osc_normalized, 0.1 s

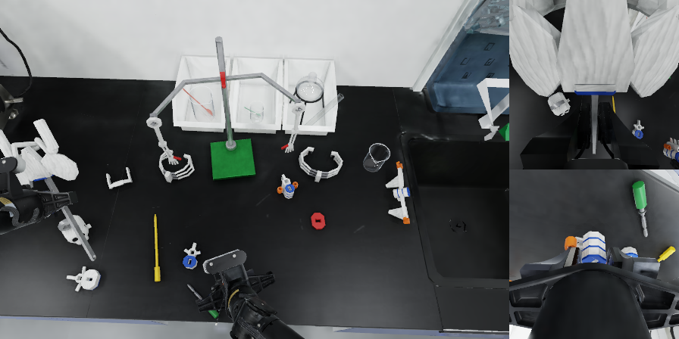R 294 45 77, 43 24 -87, -42 91 5, 29. L 410 380 240, 57 -9 -82, 15 -97 21, 5. Camera 170 -13 839, 47 2 -88, 4 -100 0

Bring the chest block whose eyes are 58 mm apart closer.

[0.000, 0.001, -0.018, 0.003, 0.003, -0.002, 1.00, 0.000, 0.000, 0.000, 0.000, 0.000, 0.000, 1.00]
